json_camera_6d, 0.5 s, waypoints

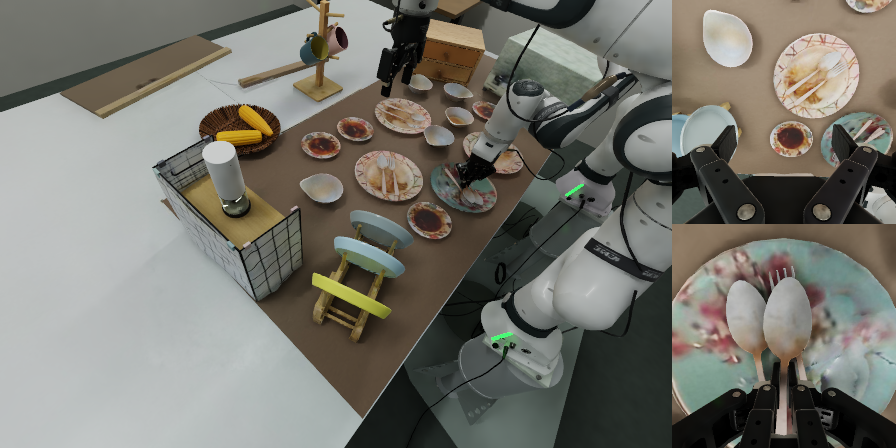R 434 -134 1013, -11 58 81, -99 -1 -13, 10. L 142 -321 723, -7 63 77, 65 -56 52, 88. Camera 723, 11 -58 -81
{"right": {"position": [0.434, -0.134, 1.013], "rotation": [0.070, 0.815, -0.575, -0.991, -0.009, -0.133], "gripper": 0.010}, "left": {"position": [0.142, -0.321, 0.723], "rotation": [-0.760, -0.534, 0.371, 0.646, -0.562, 0.516], "gripper": 0.088}}

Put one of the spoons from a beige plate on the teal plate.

{"right": {"position": [0.436, -0.135, 1.013], "rotation": [0.058, 0.815, -0.576, -0.992, -0.020, -0.128], "gripper": 0.000}, "left": {"position": [0.142, -0.321, 0.723], "rotation": [-0.760, -0.534, 0.371, 0.646, -0.562, 0.516], "gripper": 0.088}}
